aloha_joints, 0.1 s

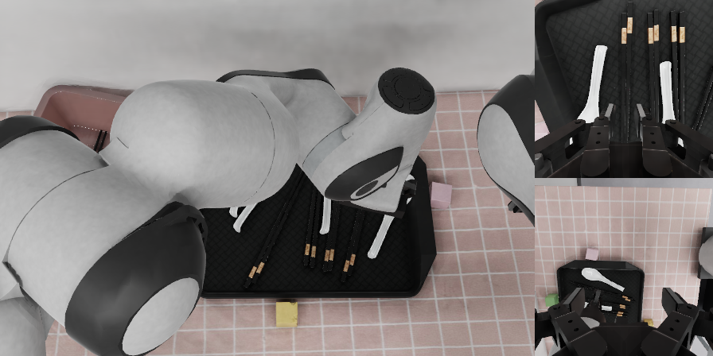R joints 0 -40 -1 -153 -1 112 46, 327 -302 324, -2 0 -100, -100 2 2, 85. L joints -33 33 -17 -111 15 142 94, 405 -172 70, -1 0 -100, 31 95 0, 23. Camera 23 15 1026, 41 -2 -91, -6 -100 0
[-0.571, 0.573, -0.304, -1.942, 0.259, 2.477, 1.643, 0.27, 0.000, -0.707, -0.016, -2.674, -0.010, 1.947, 0.802, 1.00]

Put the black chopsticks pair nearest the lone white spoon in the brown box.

[-0.573, 0.576, -0.300, -1.936, 0.260, 2.473, 1.644, 0.27, 0.000, -0.707, -0.016, -2.674, -0.010, 1.947, 0.802, 1.00]
